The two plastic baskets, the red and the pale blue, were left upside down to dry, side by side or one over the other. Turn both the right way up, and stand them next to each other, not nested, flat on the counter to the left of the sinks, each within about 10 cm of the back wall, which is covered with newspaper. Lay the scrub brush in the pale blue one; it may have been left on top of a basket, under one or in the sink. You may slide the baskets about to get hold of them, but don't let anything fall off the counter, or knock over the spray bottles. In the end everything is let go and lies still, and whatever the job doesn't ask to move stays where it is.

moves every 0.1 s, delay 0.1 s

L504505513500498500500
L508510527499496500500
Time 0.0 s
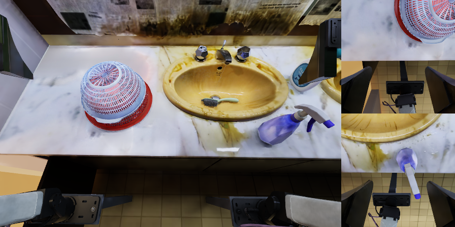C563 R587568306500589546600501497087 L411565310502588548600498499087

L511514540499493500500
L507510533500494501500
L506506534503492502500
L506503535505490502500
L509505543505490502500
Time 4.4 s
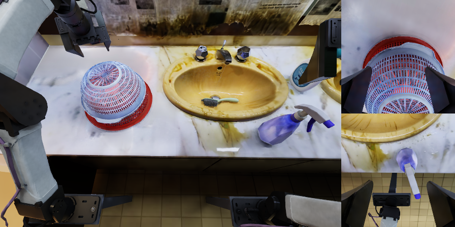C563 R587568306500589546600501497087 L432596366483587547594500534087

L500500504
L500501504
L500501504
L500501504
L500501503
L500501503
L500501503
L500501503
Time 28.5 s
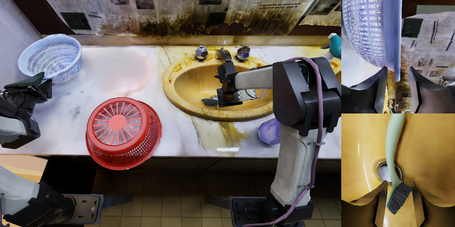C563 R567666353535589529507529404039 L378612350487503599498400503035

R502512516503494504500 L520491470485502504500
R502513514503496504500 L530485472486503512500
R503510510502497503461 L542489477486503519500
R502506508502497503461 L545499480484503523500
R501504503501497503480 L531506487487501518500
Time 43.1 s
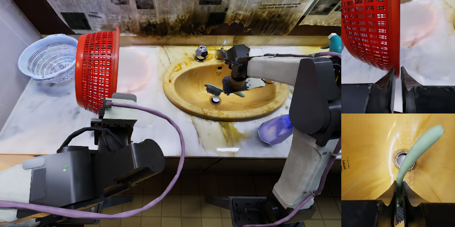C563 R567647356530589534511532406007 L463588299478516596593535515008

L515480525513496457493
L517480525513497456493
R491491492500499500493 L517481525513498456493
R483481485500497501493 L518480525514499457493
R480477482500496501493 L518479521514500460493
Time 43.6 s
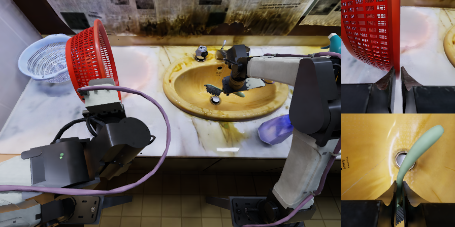C563 R566647356530589534512531406007 L462589306474516595597506525008

R478470478501496501493 L517479522514501461493
R478468476501496501493 L517477523515501460493
R482474475 L517475522515501461493
R481476473499497501493 L517475522516501461493
R480477471499497501493 L518475524516502460493
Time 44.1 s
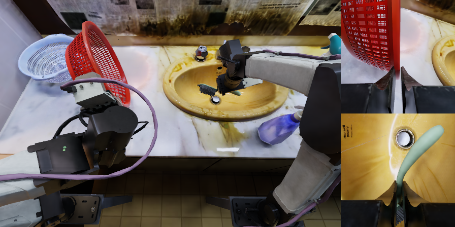C563 R556636350526589538520533408007 L461591312474517595594481529008

R483481472 L517475523516502462493
R480480470499497500493 L517476524516502462493
R479481469499497500493 L518477525517503461493
R483485470 L518477524516503464493
R482486468499498498493 L517477525517503463493
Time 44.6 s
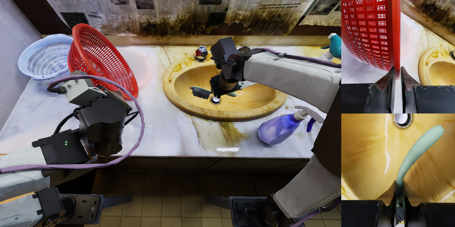C563 R546628341522589540527534410007 L460593318475517595585457530008

R482488467499497497493 L518474526519503462493
R485491469499498496493 L517473524519503464493
R485493468499498495493 L517473525519503463493
R485495467500498495493 L516471527520504462493
R489497469500499495493 L516469525520504463493
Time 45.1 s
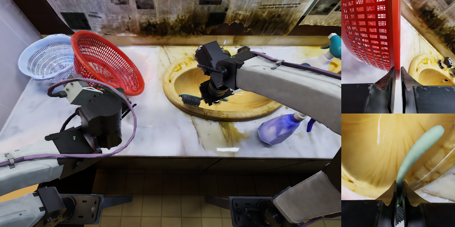C563 R534624330520589541535532412007 L459597325475517595572438530008

R487499468500498495493 L515470525521504463493
R486500469501498496493 L516468526522504462493
R489502472501499496493 L515467525522504464493
R487503470501498496493 L513467525522503463493
R487504470501499497493 L513465525523504462493
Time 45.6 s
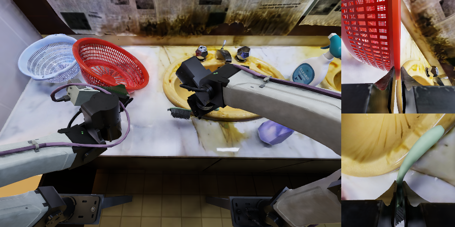C563 R523624318518589542544531416007 L458602331476518595555422529008

R489504473501499497493 L513464524523504464493
R488507472501499497493 L512467525523504463493
R488510472502498497493 L511470526524504461493
R494509479502500497493 L512468521522505466493
R501514489502502498493 L511470522522506465493
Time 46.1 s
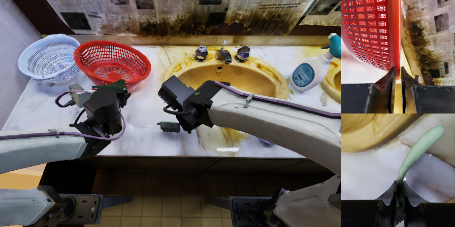C563 R514627306516589542551529419007 L456605339474515595530407523008

R507518501503504499493 L511473523522507464493
R509526503503504499493 L511480520521507469493
R507530505503504499493 L513485514519507476493
R505523507503504499493 L516490508516508483493
R504517508503503499493 L516495504514508487493
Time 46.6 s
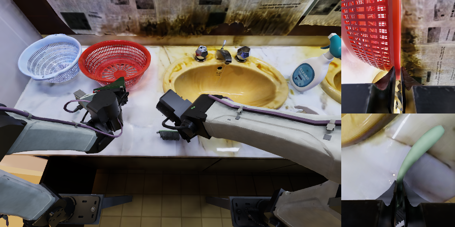C563 R514633302516590542552528419007 L454609344475512596507401514008

R505512507503503498523 L515501502512508489493
R507510505502503498523 L514506501510508491493
R508511504502503497519 L513502501509508493493
R509511504501503497500 L513497500507508494493
R509497502501503496500 L513492500506508495492
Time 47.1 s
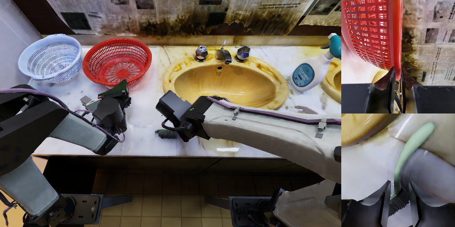C563 R513634304514589543551531420029 L455614345475507597501400507008

R509484500501503496500 L513491500505508496492
R511471503501504497500 L513491500505508496492
R513460506502505497500 L513491500505508496492
R524462513502507498500 L513491500505508496492
R536469519501509497500 L513491500505508496492
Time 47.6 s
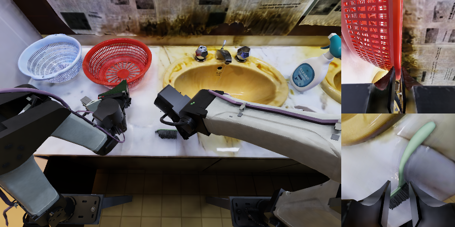C563 R512627304515589543551531420029 L455614345475507597500400507008

R547478524500511496500 L512491500505508496492
R548481525499510495500 L511491500505507496492
R543480524500508496500 L508490501505505496492
R540478524500507497500 L506490501505503497492
R541477524500507498500 L505490501505503497492
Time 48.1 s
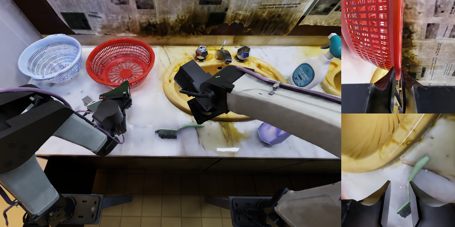C563 R527620314522589540539530413029 L457615345480506598500400506009

R541477524500507498500 L505490501504502497492
R541478522500507498500 L505489501504502497492
R539479520499506499500 L504489501504502497492
R539481519499506499500 L504489501504502497492
R537483518498506499500 L504489501504502497492
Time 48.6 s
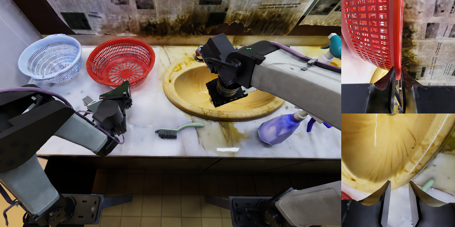C563 R540613324527588539530531410029 L457615345480506598500400506009

R526490511498504499500 L504489501504502497492
R522494509497503499500 L504489501504502497492
R519499507496502499500 L504490501504502497492
R519499508496502499500 L503490501504502497492
R519501508496503499500 L502490501504501497492
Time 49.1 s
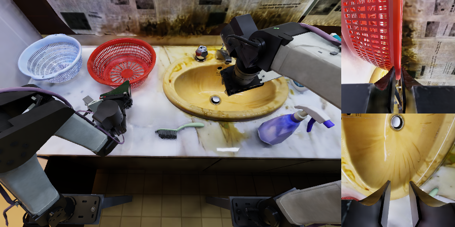C563 R551606331529587539523534409029 L457615345482506598499400506008

R515504506496502499500 L501491501504500498492
R513506504495501499500 L500491501503500498492
R511505504496501499500 L500491501503500498492
R511505505496501499500 L500491501503499498492
R511504505496502500500 L500491501503499498492
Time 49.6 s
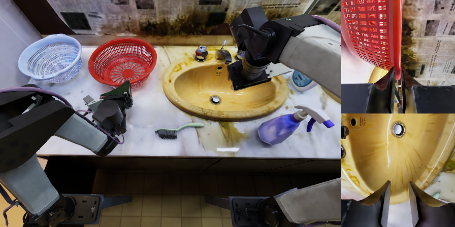C563 R556604333531587538521533408029 L458615345483506598499400506008

R511505505496502500500 L500491501503499498492
R509506504496501500500 L500491501503500498492
R506507502496501499500 L500491501503500498492
R504508501496500499500 L500491501503499498493
R504508500497500499500 L500491501503499498492
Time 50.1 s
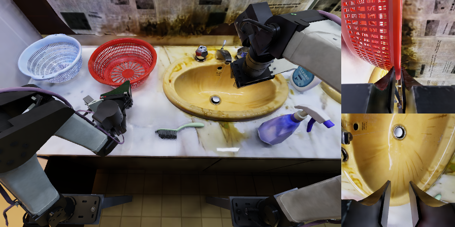C563 R558603335531587538519533408029 L458615345483506598499400506008

R504508500497500500500 L500491501503500498492
R504508500497500500500 L499491501503499498492
R504508500497500500500 L500491501503500498492
R504508500497501499500 L500491501503499498492
R504508501497501499500 L500491501503499498492
R504507501 L500491501503499498492
R504507500 L500491501503499498492
R504506500 L499491501503499498492
R504506500 L499492501503499498492
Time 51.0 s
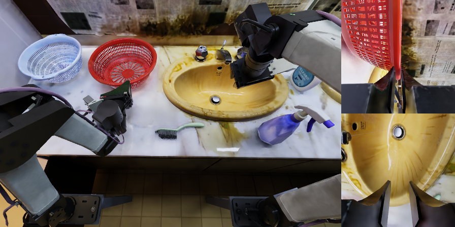C563 R558604335531588537519532407029 L458615345483506598499400506008

R504505500 L499492501503499498492
R504506500 L499492501503499498492
R503505500 L499492501503499498492
R502504500 L499492501503499498493
R502504500 L500492501503499498493
R502504500 L499492501503499498493
R502504500 L499494501502499498493
R502503500 L499494501
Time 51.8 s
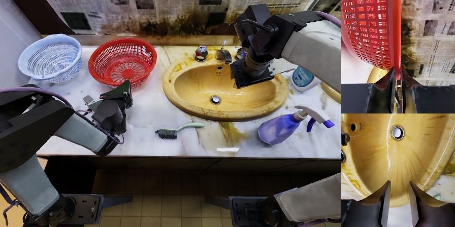C563 R558605335531588536519531407029 L458614345483505598499400505008

R502501501 L499495501
L499495501
L499495501
L499495501
L499495501
L499495501502500499528
L499495501502500499528
